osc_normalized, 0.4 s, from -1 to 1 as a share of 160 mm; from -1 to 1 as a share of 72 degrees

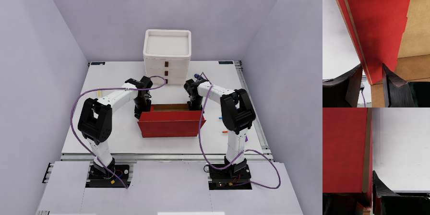R 281 -160 20, -13 -3 -99, 1 -100 3, 8. L 268 130 68, -4 -10 -99, -3 -99 10, 32. Camera -117 27 853, 51 1 -86, 0 -100 -2

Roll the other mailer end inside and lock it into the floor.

[0.000, 0.000, 0.000, 0.000, 0.000, 0.000, 1.00, 0.001, 0.031, -0.023, -0.016, -0.003, -0.002, 0.38]
